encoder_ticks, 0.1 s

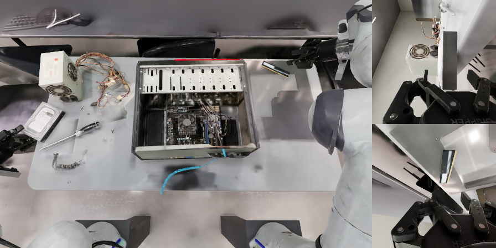R joints 10 49 -42 -89 79 107 -122, 713 -435 108, 33 56 -76, -86 51 0, 56. L joints 52 65 19 -94 -82 68 69, 412 652 11, 71 -71 2, 0 -3 -100, 81. Camera 169 20 797, 33 -1 -94, 1 -100 1
2162,2605,1573,1032,2947,3270,654,56,2640,2783,2264,981,1116,2820,2833,81

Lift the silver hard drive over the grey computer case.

2163,2600,1576,1026,2943,3269,651,55,2631,2759,2269,946,1120,2833,2850,80
